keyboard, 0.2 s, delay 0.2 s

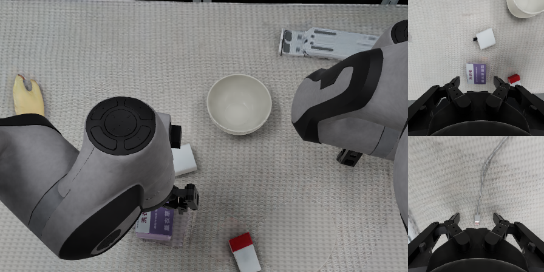R 270 842 348, 0 100 0, -27 0 -96, 85. L -82 767 197, 0 100 0, 100 0 -7, 85. Camera 859, 0 92 38, 100 0 0

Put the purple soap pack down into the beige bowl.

R> x1 L> f1
